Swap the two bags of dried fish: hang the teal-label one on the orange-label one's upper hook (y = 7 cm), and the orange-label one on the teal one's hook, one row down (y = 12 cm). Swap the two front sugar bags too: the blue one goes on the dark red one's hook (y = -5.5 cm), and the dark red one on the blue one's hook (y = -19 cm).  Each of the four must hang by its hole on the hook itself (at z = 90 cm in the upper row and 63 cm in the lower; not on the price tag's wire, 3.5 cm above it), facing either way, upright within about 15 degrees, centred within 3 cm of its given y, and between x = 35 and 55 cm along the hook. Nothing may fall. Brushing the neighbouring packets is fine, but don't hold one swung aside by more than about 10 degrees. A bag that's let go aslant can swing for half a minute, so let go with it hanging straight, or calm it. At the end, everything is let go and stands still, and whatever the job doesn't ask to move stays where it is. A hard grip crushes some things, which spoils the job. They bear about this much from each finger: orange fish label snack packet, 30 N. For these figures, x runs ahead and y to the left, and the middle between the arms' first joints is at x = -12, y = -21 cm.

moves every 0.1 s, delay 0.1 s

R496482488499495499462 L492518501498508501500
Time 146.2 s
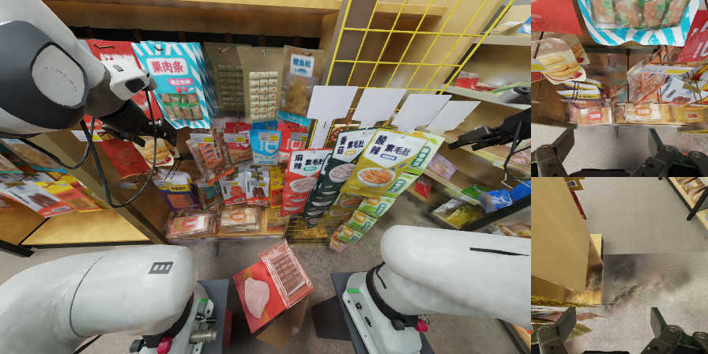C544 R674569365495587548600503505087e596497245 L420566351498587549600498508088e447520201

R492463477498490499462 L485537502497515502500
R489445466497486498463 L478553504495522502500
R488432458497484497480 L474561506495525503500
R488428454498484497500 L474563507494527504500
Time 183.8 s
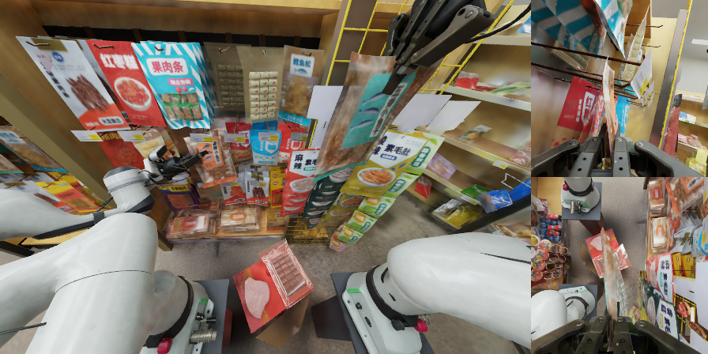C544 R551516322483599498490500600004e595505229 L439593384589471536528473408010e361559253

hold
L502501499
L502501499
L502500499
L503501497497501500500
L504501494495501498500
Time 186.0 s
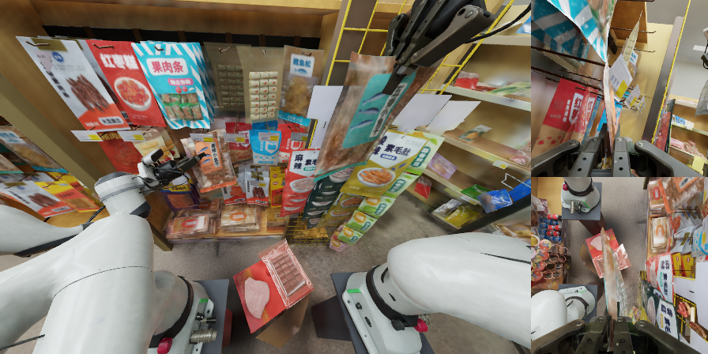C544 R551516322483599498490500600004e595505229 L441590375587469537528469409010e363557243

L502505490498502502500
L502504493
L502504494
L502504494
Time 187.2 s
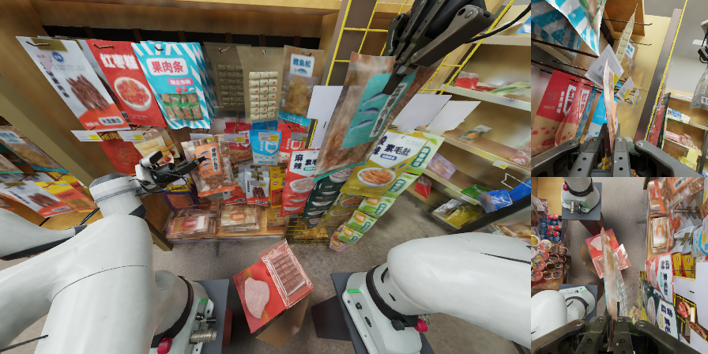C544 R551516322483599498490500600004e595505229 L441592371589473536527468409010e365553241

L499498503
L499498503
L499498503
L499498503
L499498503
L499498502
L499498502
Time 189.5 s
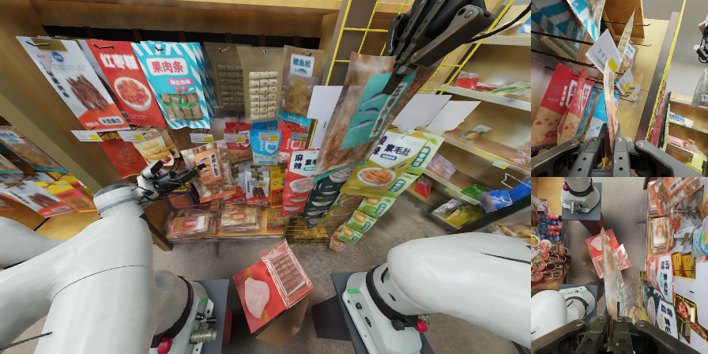C544 R551516322483599498490500600004e595505229 L440602367587468539530470409010e364558240

L485559488507501502500e492548503
L484563493506502502500
L485565497505503501500
L485568498504504501500
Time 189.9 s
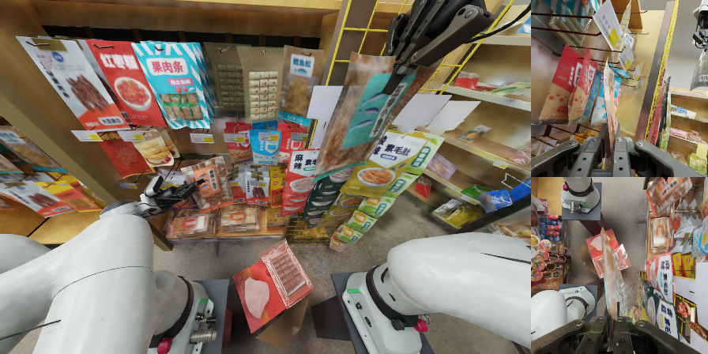C544 R551516322483599498490500600004e595505229 L435620364586468539532475409010e362569242

L485570498503505501500
L485572497503505501500
L485570497501505501500
L485568497500505500500e500536534
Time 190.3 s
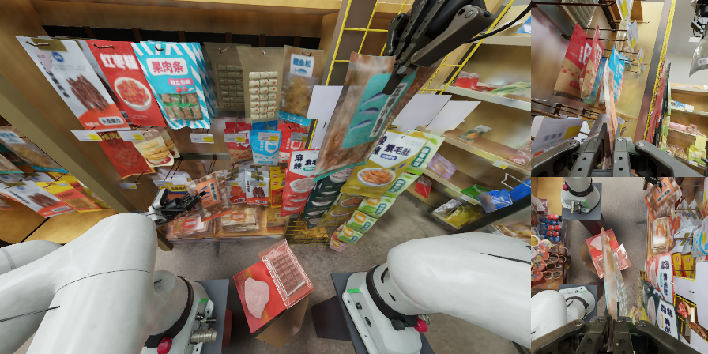C544 R551516322483599498490500600004e595505229 L432641364587467537530475408010e361582250

L486557501497505499500e500526536
L487548503495505499500
L488530511495504500500
L487514518496503500500
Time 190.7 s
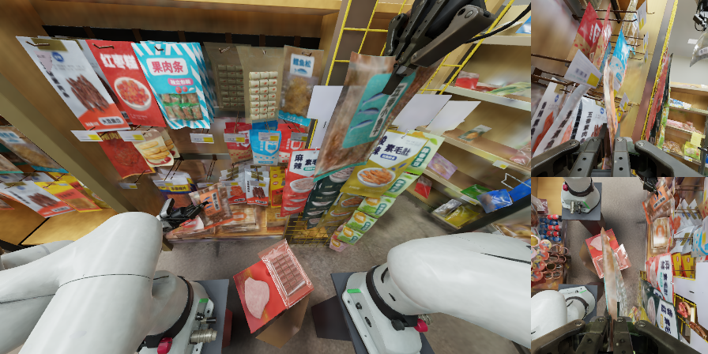C544 R551516322483599498490500600004e595505229 L431658365587467535526471408010e361591259

L486502519497502499500e499490531
L486495518497502499500e498483531
L487493513498502500500
L488493507499503503500
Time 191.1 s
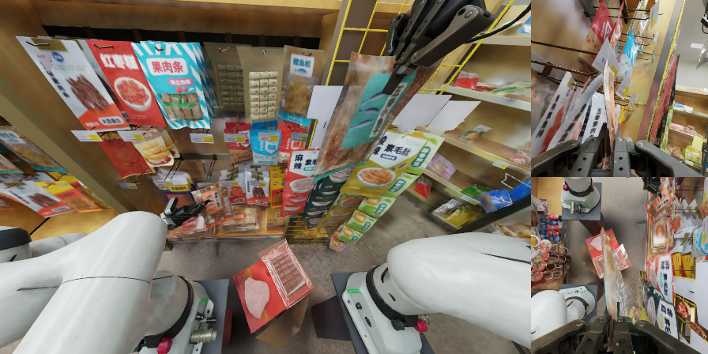C544 R551516322483599498490500600004e595505229 L431660372586465537526468409010e362594266

L487492500500502503500e497476515
L486491496500502503500e496476509
L486491494500502503500
L487492493500502504500
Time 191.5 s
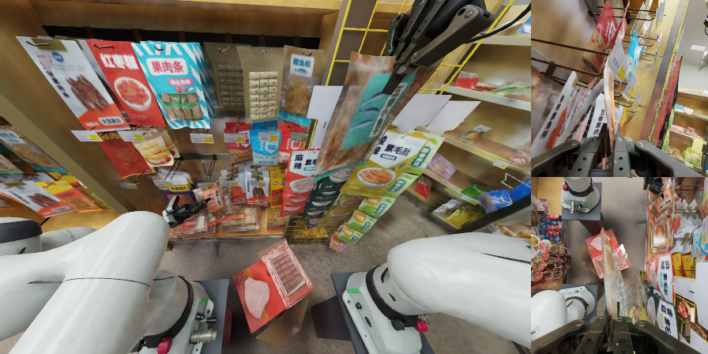C544 R551516322483599498490500600004e595505229 L431661374586465536525467409010e362593270

L488492494500502504500
L489492494500502503500
L490492494500502503500
L493494496500501503500
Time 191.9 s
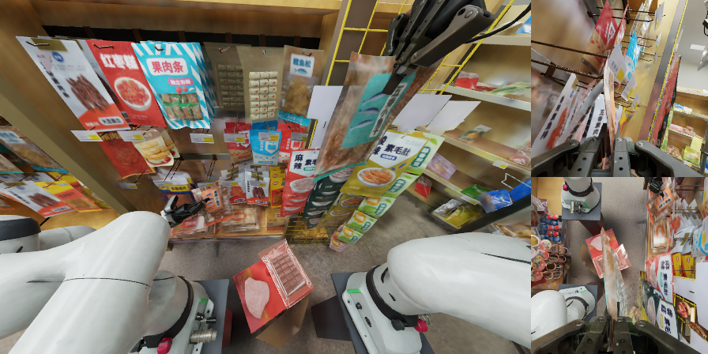C544 R551516322483599498490500600004e595505229 L429659373587465536525468409010e361591271

L496497497
L500498498
L503499498
L503500499
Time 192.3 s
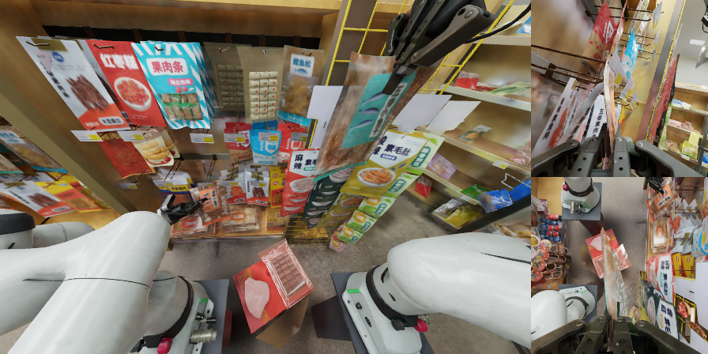C544 R551516322483599498490500600004e595505229 L427658372588468534524468408010e361587272

L502501501
L500501502
L499501503
L499501503
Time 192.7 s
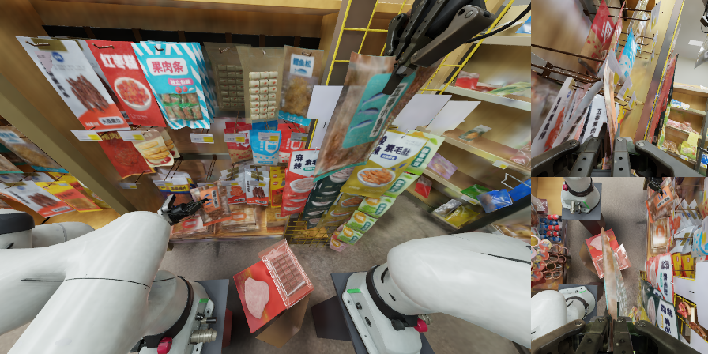C544 R551516322483599498490500600004e595505229 L428658372588468534524468408010e361587272

L499501503
L499501503
L499500503
L499500502
L499499502
L499499502
hold
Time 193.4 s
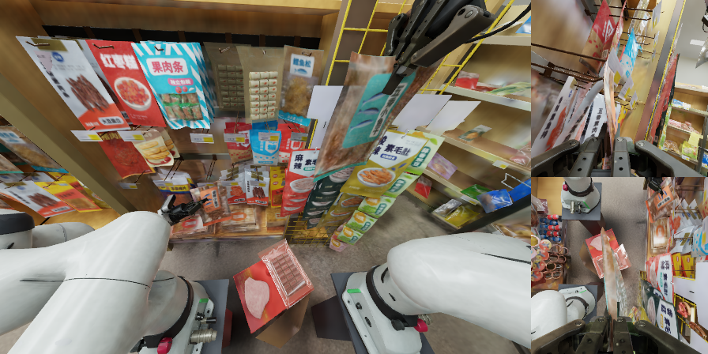C544 R551516322483599498490500600004e595505229 L428659372588468535525468409010e361587271

hold
hold
hold
hold
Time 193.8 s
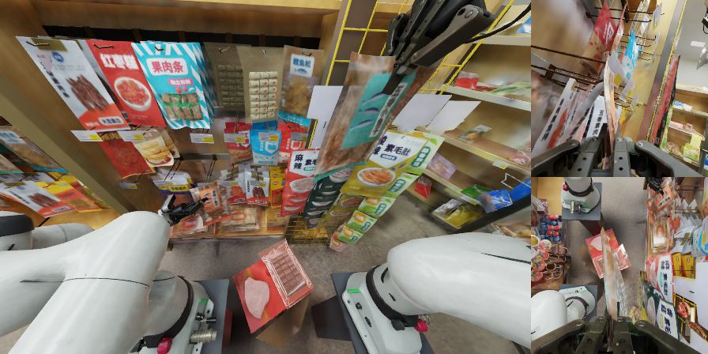C544 R551516322483599498490500600004e595505229 L428658372587467536525468409010e361588271

hold
L500500501501501500500
L499500503502500499500
L499500506
L499501508e503498520
L499502509e503496525
L500503509
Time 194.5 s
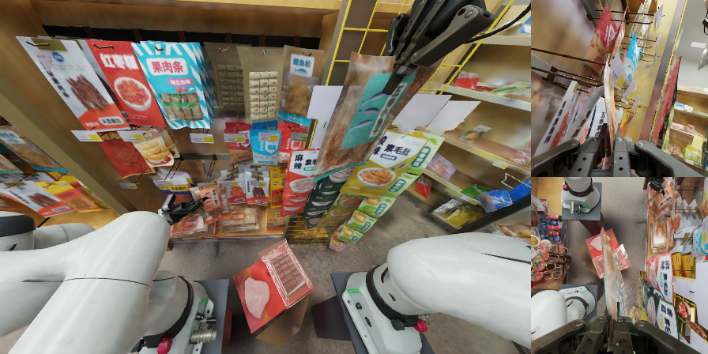C544 R551516322483599498490500600004e595505229 L427658375586465537527469409010e361589272

L501504508
L499504508502503501500
L498503504e504493524
L498502502e503493521
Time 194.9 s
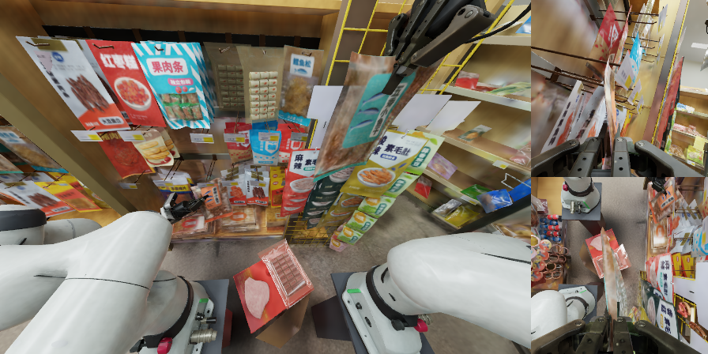C544 R551516322483599498490500600004e595505229 L428658377587465536526469408010e362589276

hold
hold
L499500498
L499500498
